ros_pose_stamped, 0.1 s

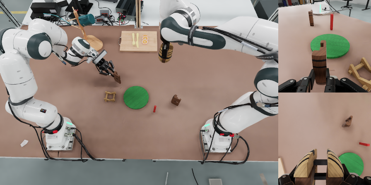R 359 -167 368, -2 -8 -100, -97 24 0, 83. L 381 184 93, -47 -72 -51, -84 54 1, 26. Camera -281 -27 1123, 44 2 -90, 2 -100 -1
right_pose: {position: {x: 0.3593, y: -0.1674, z: 0.3684}, orientation: {x: 0.616, y: -0.786, z: 0.027, w: 0.031}}
right_gripper: {position: 0.0831}
left_pose: {position: {x: 0.3807, y: 0.1844, z: 0.0927}, orientation: {x: 0.420, y: -0.761, z: 0.234, w: 0.435}}
left_gripper: {position: 0.0258}

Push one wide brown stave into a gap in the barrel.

right_pose: {position: {x: 0.3592, y: -0.1672, z: 0.3684}, orientation: {x: 0.616, y: -0.786, z: 0.026, w: 0.031}}
right_gripper: {position: 0.0438}
left_pose: {position: {x: 0.3821, y: 0.1429, z: 0.1568}, orientation: {x: 0.444, y: -0.746, z: 0.251, w: 0.428}}
left_gripper: {position: 0.0001}
